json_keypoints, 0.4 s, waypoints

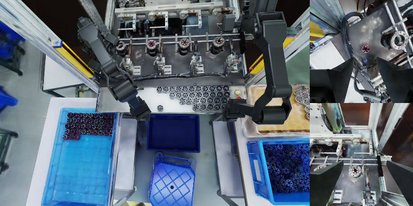R 349 -219 416, 77 2 -64, 2 -100 0, 86. L 258 391 304, 17 11 -98, 86 -50 9, 45. Camera -187 64 1022, 28 11 -95, 3 -99 -11
{"right": {"points": [257.4, -221.1, 493.6, 348.4, -166.2, 416.7, 350.2, -272.0, 416.2]}, "left": {"points": [237.2, 377.5, 421.9, 285.5, 374.9, 307.5, 229.6, 407.2, 301.5]}}

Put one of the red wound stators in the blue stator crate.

{"right": {"points": [257.4, -221.1, 493.7, 348.4, -166.2, 416.7, 350.2, -272.1, 416.3]}, "left": {"points": [269.1, 381.2, 303.6, 310.9, 375.0, 186.8, 250.2, 395.7, 181.7]}}
